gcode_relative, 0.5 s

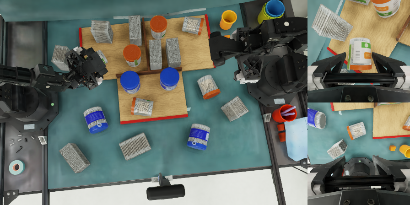R 6 -258 229, 1 7 -100, 100 -2 0, 66. L 136 214 66, 61 -30 -74, -77 -43 -46, 66. Camera -236 12 930, 21 -1 -98, -10 -99 -1

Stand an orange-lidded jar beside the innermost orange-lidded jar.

T1 G91 G1 X0.3 Y-0.1 Z0.0 A0.0 B0.0 C0.0 S66.8
T2 G91 G1 X6.3 Y-2.5 Z-9.6 A0.4 B0.3 C0.1 S66.2
